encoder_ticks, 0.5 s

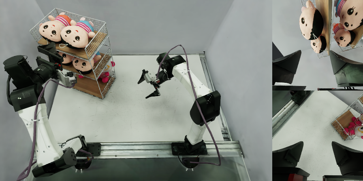R joints 22 105 98 -79 -64 -102, 275 -42 243, -31 84 -45, 85 45 27, 86. L joints 22 63 92 -48 42 112, 308 339 483, 91 -35 -24, -16 24 -96, 86. Camera -156 7 968, 51 -1 -86, -1 -100 0
2303,3238,3163,1145,1318,887,86,2294,2763,3098,1500,2521,3327,86

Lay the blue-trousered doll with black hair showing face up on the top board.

2303,3238,3163,1145,1318,887,86,2298,2755,3100,1469,2524,3339,86
